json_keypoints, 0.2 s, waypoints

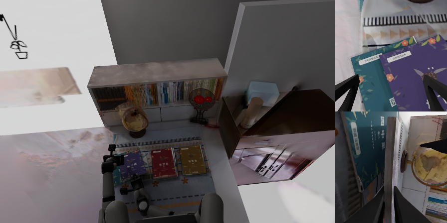R 421 195 64, 90 30 -33, 32 9 94, 12. L 544 319 102, 66 -7 -75, -7 -100 3, 90. Camera -113 -13 1204, 70 -4 -71, -8 -100 -3
{"right": {"points": [313.6, 159.2, 104.0, 416.1, 193.3, 49.4, 426.2, 196.1, 79.2]}, "left": {"points": [464.4, 328.3, 191.3, 539.6, 264.5, 103.5, 547.7, 374.2, 99.8]}}

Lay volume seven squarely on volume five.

{"right": {"points": [316.4, 159.7, 127.2, 421.8, 195.1, 80.9, 427.7, 196.9, 99.9]}, "left": {"points": [464.5, 328.0, 191.3, 539.7, 264.7, 103.4, 547.7, 373.7, 99.8]}}
